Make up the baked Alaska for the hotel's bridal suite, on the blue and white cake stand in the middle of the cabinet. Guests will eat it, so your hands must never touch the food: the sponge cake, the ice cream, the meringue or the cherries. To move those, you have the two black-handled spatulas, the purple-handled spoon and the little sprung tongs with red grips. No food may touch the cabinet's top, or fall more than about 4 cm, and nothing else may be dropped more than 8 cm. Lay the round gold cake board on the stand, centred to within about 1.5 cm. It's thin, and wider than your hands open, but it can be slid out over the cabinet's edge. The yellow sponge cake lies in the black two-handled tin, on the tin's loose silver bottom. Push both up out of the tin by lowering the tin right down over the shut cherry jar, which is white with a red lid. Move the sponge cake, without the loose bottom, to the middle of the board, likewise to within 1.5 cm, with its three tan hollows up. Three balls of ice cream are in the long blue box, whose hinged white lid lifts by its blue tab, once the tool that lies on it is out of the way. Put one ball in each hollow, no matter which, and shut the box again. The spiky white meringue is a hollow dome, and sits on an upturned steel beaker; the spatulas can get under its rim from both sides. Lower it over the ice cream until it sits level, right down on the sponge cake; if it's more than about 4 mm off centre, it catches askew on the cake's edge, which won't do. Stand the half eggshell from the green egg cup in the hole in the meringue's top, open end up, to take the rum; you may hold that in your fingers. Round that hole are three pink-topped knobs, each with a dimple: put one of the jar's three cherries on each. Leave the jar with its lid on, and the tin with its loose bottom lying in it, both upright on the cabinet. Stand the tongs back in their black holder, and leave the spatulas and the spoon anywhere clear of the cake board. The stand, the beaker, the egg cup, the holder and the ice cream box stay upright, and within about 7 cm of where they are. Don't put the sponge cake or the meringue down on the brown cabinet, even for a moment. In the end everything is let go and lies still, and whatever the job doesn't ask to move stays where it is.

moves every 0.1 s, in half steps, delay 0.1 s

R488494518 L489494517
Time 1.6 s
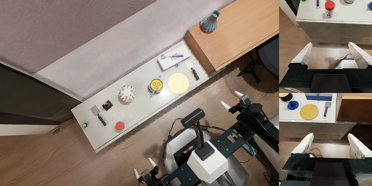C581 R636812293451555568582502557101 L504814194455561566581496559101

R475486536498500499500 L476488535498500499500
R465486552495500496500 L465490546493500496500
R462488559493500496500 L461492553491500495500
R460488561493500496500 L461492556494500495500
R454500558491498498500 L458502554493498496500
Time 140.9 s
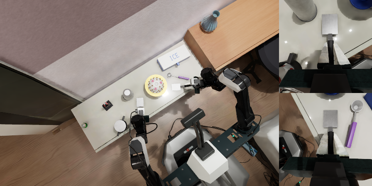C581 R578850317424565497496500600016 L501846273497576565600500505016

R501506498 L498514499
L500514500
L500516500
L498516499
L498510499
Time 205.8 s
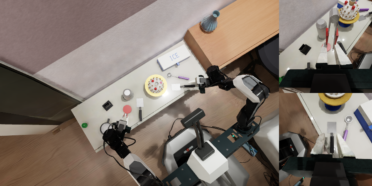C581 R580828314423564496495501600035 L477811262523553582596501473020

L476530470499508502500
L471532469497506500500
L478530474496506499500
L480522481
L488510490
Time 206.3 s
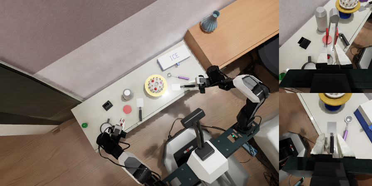C581 R580828314423564496495501600035 L473817256528554579594501466020

L492508491500502500500
L492508491500504500500
L489512491499504502500
L489512491
L492510491
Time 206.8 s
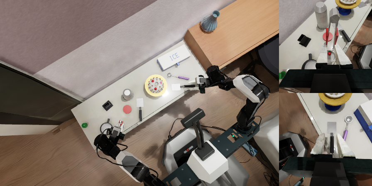C581 R580828314423564496495501600035 L470820253530554578593501463020

L492508491498502499500
L495506493
L494504498
hold
hold
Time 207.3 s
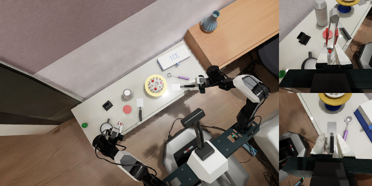C581 R580828314423564496495501600035 L469821252531555578593500462020

hold
L500504500502496501500
L500510500500490500500
L503520497498488499500
L501522498497490500500
L503516500
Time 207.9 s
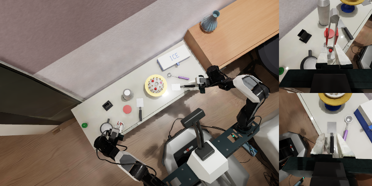C581 R580828314423564496495501600035 L468824252526555580595501469020

L504514501
L504516501
L504520501
L503518500
L503518500
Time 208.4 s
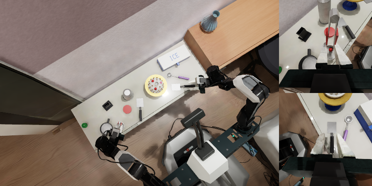C581 R580828314423564496495501600035 L469827252525555580595501469020

L503516500
L503512503500498497492
L503506503501498498492
L504504501500500500495
L503504500
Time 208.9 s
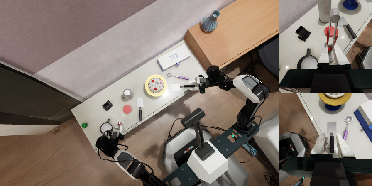C581 R580828314423564496495501600035 L469829252525554580595501470015

hold
L503504500
L503504500
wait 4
L500480500
L500458500
L505438507
